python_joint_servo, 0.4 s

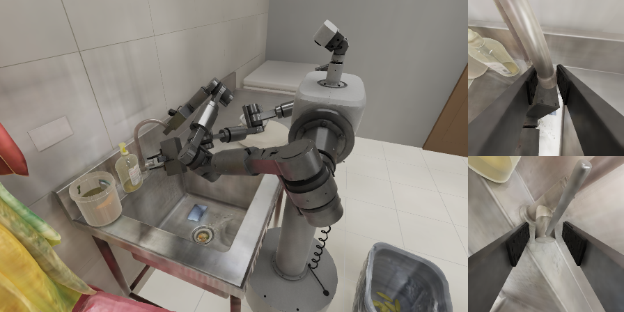R joints 161 -111 -152 -44 0 56 1, 724 106 381, 89 19 -41, 45 -46 77, 45. L joints -149 -111 159 -80 -5 110 -78, 642 45 548, 69 12 -71, 16 -99 -1, 24. Camera 9 804 1052, 31 -76 -56, -93 -38 0
right.servo_j([2.810, -1.945, -2.649, -0.767, 0.000, 0.974, 0.025])
right.gripper.move(0.045)
left.servo_j([-2.601, -1.930, 2.782, -1.391, -0.082, 1.925, -1.360])
left.gripper.move(0.024)

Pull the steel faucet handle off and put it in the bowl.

right.servo_j([2.806, -1.946, -2.641, -0.758, -0.003, 0.966, 0.019])
right.gripper.move(0.040)
left.gripper.move(0.000)
